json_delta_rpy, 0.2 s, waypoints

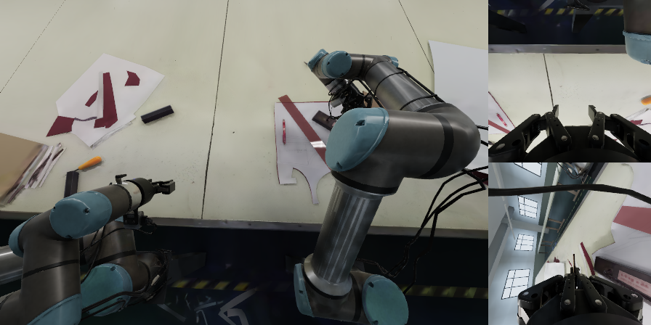R 604 -477 159, -49 -75 -45, 16 43 -89, 5. L 299 285 185, 47 0 -88, 0 100 0, 68. Camera 122 -10 794, 39 3 -92, 4 -100 -1

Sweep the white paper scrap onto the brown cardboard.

{"right": {"position": {"x": -17.6, "y": 17.2, "z": 0.5}, "rotation": {"roll": -2.5, "pitch": 0.1, "yaw": 3.5}, "grip": 0.00}, "left": {"position": {"x": 0.0, "y": -0.2, "z": 0.1}, "rotation": {"roll": 0.0, "pitch": 0.0, "yaw": -0.1}}}
